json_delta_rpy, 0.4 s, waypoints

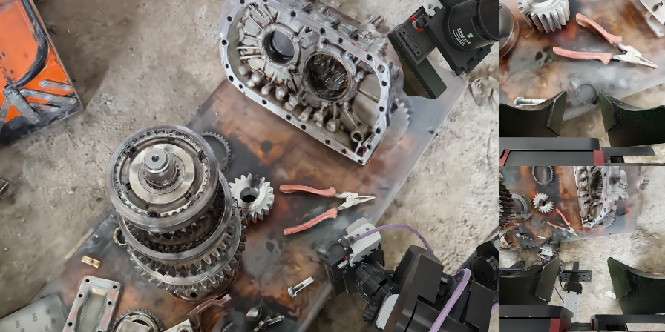R 281 -249 418, 48 2 -88, 3 -100 0, 87. L 210 -73 26, 87 -14 -47, -17 -98 -2, 59. Camera 152 217 1049, 28 -26 -92, -69 -73 0

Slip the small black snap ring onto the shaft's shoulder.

{"right": {"position": {"x": -0.1, "y": 0.0, "z": 0.0}}, "left": {"position": {"x": 1.9, "y": -6.3, "z": -6.6}, "rotation": {"roll": -1.0, "pitch": -0.3, "yaw": -0.2}, "grip": 0.68}}
